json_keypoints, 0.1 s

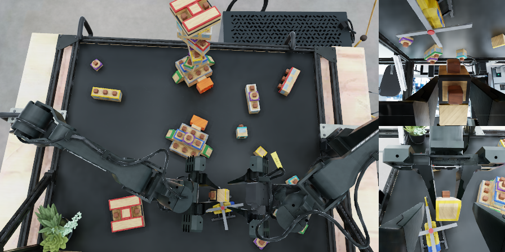R -177 -118 191, 1 82 -57, 100 -1 0, 56. L -176 -80 141, -1 -82 -57, 100 -1 0, 31. Camera -223 -13 959, 28 2 -96, 5 -100 0
{"right": {"points": [-178.0, -216.1, 259.8, -214.8, -117.2, 191.1, -138.4, -118.2, 191.1]}, "left": {"points": [-174.7, 18.5, 209.5, -150.4, -80.2, 140.7, -201.5, -79.7, 140.9]}}

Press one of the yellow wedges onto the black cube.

{"right": {"points": [-178.0, -220.9, 269.4, -215.0, -121.9, 200.6, -137.7, -123.1, 200.8]}, "left": {"points": [-175.8, 19.9, 207.3, -167.0, -78.7, 138.7, -187.0, -78.5, 138.8]}}
